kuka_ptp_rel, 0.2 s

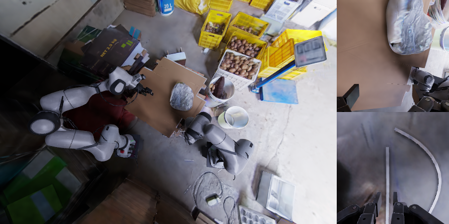R joints 56 74 1 -129 11 199 125, 197 -204 47, 0 -8 -100, -98 -17 1, 24. L joints 87 45 -105 -140 15 133 -22, 429 232 614, -8 -54 -84, -13 -83 54, 88. Camera 63 -2 1476, 25 6 -97, 10 -99 -3

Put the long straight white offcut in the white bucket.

R: PTP_REL {A1 0.37, A2 1.68, A3 -0.20, A4 1.72, A5 0.07, A6 -0.05, A7 0.10}
R: GRIP(23.7)
